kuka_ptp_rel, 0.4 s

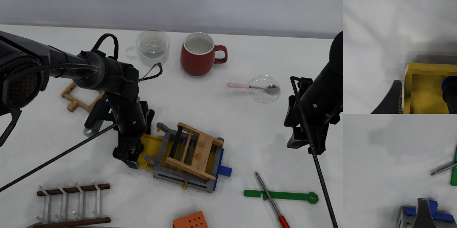R joints 8 111 -58 9 40 95, 318 -233 155, 0 10 -99, -100 3 0, 40. L joints -28 144 -87 -12 40 -98, 340 75 23, -12 -12 -99, 97 -20 -10, 84. Camera 8 -16 694, 54 3 -84, 5 -100 0

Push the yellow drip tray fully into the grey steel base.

R: GRIP(40.4)
L: PTP_REL {A1 -0.31, A2 -0.19, A3 0.76, A4 0.33, A5 -0.75, A6 -0.19}
L: GRIP(43.1)
